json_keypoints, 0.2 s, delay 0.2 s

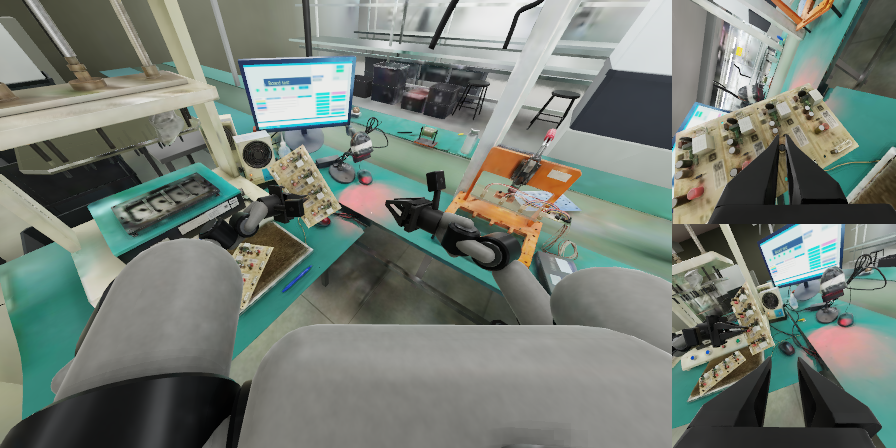R 496 -89 222, 75 64 -17, 58 -76 -30, 32. L 564 162 185, 65 -71 -27, -46 -9 -88, 8. Base. Camera 63 59 590, 70 1 -72, 1 -100 0
{"right": {"points": [406.4, -165.8, 242.2, 481.4, -69.4, 229.8, 511.4, -108.8, 213.9]}, "left": {"points": [485.4, 246.8, 217.2, 557.4, 160.7, 172.6, 570.2, 163.2, 197.0]}, "base": [0.0, 0.0, 0.000]}

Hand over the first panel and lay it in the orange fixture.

{"right": {"points": [405.1, -164.6, 236.5, 478.8, -67.1, 224.7, 509.5, -106.1, 209.0]}, "left": {"points": [510.6, 217.9, 225.6, 566.2, 124.2, 174.3, 574.2, 121.2, 192.4]}, "base": [-0.1, 0.0, 0.000]}
